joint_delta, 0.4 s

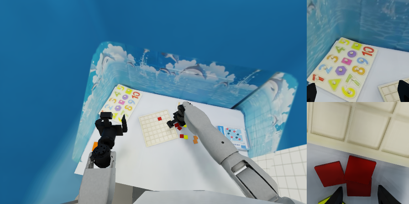R joints -14 -14 33 68 71 5 75, 512 -122 12, -2 -1 -100, 86 51 -2, 38. L joints -32 4 3 -125 4 27 1, 438 249 294, 92 0 -39, 0 -100 -1, 89. Torso joints -111. Base. Head 0 60. Camera 162 59 913, 50 0 -87, -2 -100 -1

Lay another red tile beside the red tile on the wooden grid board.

R495503501492500502499490
